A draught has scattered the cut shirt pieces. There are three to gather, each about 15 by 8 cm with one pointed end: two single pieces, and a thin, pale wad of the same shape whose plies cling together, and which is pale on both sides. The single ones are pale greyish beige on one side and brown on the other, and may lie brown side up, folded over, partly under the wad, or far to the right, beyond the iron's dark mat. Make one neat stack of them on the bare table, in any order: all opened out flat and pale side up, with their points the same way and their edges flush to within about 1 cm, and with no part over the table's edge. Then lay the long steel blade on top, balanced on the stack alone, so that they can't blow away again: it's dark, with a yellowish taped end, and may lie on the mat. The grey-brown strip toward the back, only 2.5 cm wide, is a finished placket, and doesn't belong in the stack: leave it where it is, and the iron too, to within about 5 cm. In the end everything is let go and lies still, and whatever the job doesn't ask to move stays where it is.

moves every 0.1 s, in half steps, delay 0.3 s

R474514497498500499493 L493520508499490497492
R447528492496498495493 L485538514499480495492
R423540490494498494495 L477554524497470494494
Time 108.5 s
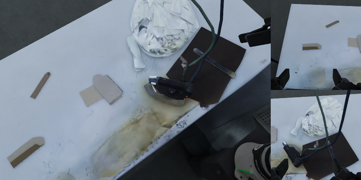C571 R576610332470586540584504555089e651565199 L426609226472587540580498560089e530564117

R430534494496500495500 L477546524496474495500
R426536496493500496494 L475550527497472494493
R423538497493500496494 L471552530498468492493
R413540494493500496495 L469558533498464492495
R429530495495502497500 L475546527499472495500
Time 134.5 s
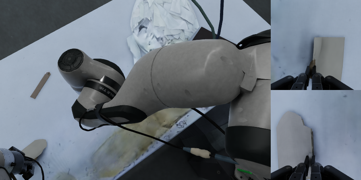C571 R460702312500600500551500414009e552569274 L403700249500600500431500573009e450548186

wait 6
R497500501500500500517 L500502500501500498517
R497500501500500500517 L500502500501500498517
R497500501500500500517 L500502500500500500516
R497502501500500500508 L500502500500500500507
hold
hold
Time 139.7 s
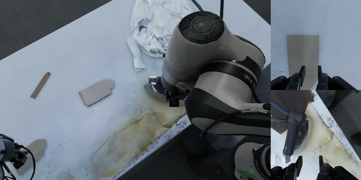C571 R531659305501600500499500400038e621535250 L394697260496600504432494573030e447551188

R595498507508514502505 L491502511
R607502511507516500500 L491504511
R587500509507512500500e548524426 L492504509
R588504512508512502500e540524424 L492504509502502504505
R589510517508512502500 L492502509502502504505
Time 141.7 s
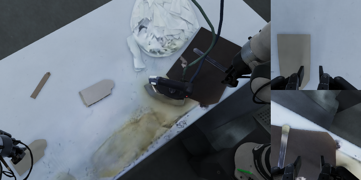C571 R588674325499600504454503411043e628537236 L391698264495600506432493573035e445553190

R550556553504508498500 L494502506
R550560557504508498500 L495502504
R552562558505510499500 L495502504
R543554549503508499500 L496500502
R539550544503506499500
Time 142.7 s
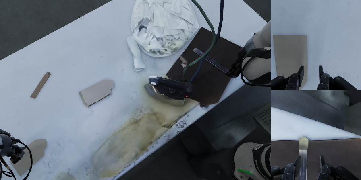C571 R603691341499600504439503420043e615536265 L390698265494600507433491573035e445553191

R512518519
R513516517504500500500
R512514516
R512514516
R509510512
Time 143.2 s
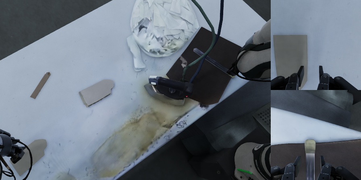C571 R606695345500600505437504423043e611538272 L390698265494600507432491573035e445553191

R504508509
R501504505
R500502504
hold
hold
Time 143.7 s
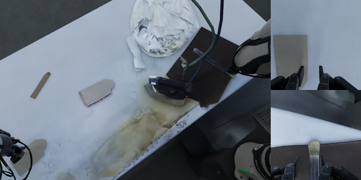C571 R608697347500600504436503424043e609539276 L390698265494600507432491573035e445553191

hold
R502502497
R504500493
R504500493
R502498497
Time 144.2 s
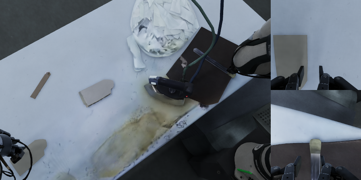C571 R607697348500600506437505423043e609539277 L390698265494600507432491573035e445553191

hold
hold
R498496499
R505508496497502501500 L505512496
R511518493494502499500 L508520491497500498500
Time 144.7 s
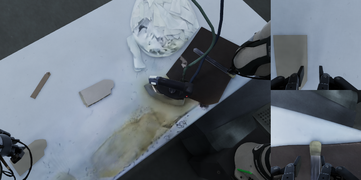C571 R608698347500600507437505422043e609539277 L390698265494600507432491573035e445553191

R516526493491502499500 L510528487
R513526494491500499500 L509526489
R508526493491500499500 L509526489498498496500
R505524496494500499500 L511522490
R502520497494500499500 L508520491498500496500
R501520498494500499500 L510520492
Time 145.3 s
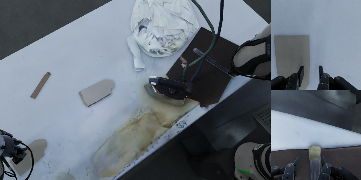C571 R610700346500600505436503423043e609540278 L391700264494600505433492573035e444554191

R503518499494500499500 L510522492
R502516501 L508518491
R503516502 L507516492
R502512504 L505510496498500499464
R501510505 L505508496498500499464
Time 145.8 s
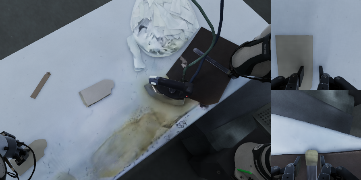C571 R610702343500600502437501423043e608541280 L392703262496600504432495573035e443555192

R500510507 L504506498498500499468
R500508507 L502506497498500499477
R500508507 L503506495498500499487
R502508508 L503506495499500497491
R501506505 L503506495499500497491
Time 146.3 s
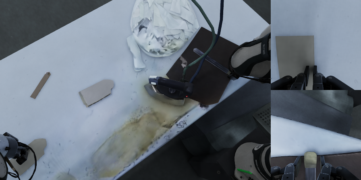C571 R610703343500600501437501423043e607541281 L392704262496600504432495573011e443556193

R501504503 L503506495499498497491
L503506495
L503504495
R498498496 L503504495
R498498496 L503504495
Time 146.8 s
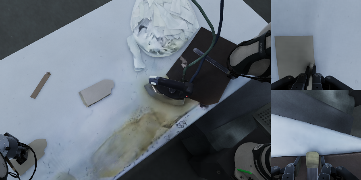C571 R611704344500600501437501423043e607542283 L392704262496600503432495573009e443556193

R498498496 L503504495
R499498497 L503504495
R499498497 L503504495
R499498497 L505504496
R499498497 L505504496
R499498497 L505504496
L505504496
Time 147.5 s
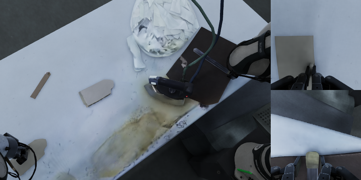C571 R611705344500600501437501423043e606542283 L392704262497600504432495573009e443556193

L505504496
L505504496
R499498497497500501460 L505476496
R498498499499500502460 L505446496
R499498502500500500461 L505416496
R502500501500500500470 L502388501
R502500501501500498473 L498382503501506505491
R502500501501500498473 L500372504501508505491
R502500501501500498473 L505370503501508505491
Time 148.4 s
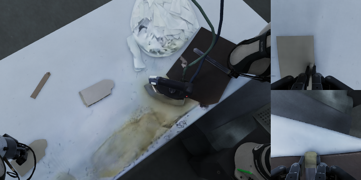C571 R610704343500600500437500423027e607542283 L393702261499600503430497571009e444555191

L509386501501508505491
L532400509500510504491
L556414519500512504491
L562430520501512503491
L574442527501512503491
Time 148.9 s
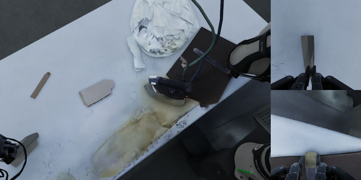C571 R610704343500600500437500423027e607542283 L392686263499600503430497571009e452548187

L581450529500512504491
L589454534500512504491
L571458525500510504491
L573458526500508504491
L574458527501508505491
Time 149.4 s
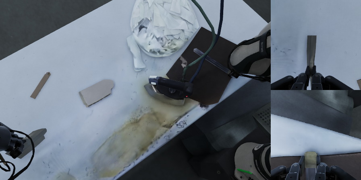C571 R610704343500600500437500422027e607542283 L402679267500600502433498574009e458544187

L585458533501508505491
L568460526501506505491
L572460528500506507491
L574462527499506506491
L583464532499506506491
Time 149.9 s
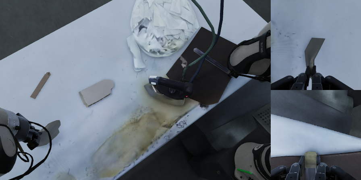C571 R610704343500600500436500423027e607542283 L417678275501600502438499578009e463543188

L567466525501506505491
L567468528501506505491
L570470527500506507491
L580474533500506507491
L566474527500506507491
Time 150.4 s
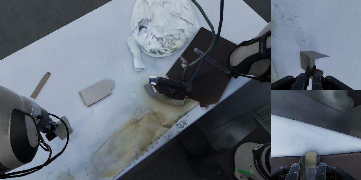C571 R610704343500600500436500423027e607542283 L431677281502600501440500580009e467542190

L566478529500508507491
L565482531500508507491
L573486538500508507491
L558486532500508507491
L561490538500508504491
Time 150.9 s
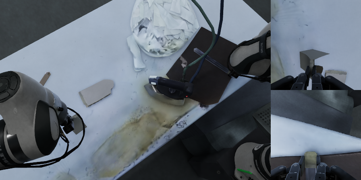C571 R610704343500600500436500423027e607542283 L444676286502600501443500582009e470542192

L564494544500508504491
L570496550500508504491
L560494549501508505491
L554492546501508505491
L543490541501506505491
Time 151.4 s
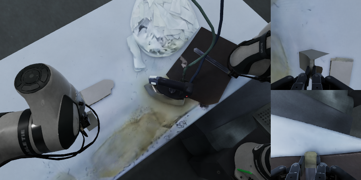C571 R610704343500600500436500423027e607542283 L455677290502600500446501584009e471543194

L537488540502506504491
L532486537502506504491
L526484534501506505491
L523484532501504505491
L521482528501504505491
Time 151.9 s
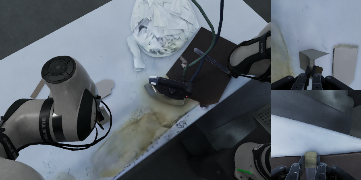C571 R610704343500600500436500423027e607542283 L467680295502600499448502586009e471545198

L519482527501504505491
L517482526501504505491
L519482527503504506491
L513482526504504505491
L507480523504504505491
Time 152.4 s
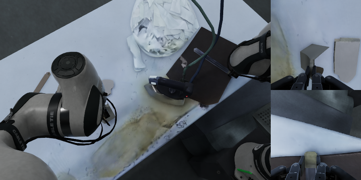C571 R610704343500600500436500423027e607542283 L471681298502600499450502586009e471546201

L504480521504504505491
L502478520503504506491
L502478520503504506491
L502478520503504506491
L503480515
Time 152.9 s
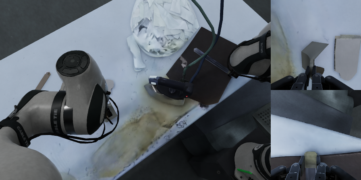C571 R610704343500600500436500423027e607542283 L473681298502600498450503587009e471547201

L501486510
L499492502
L497496498
L498498496
L498498496
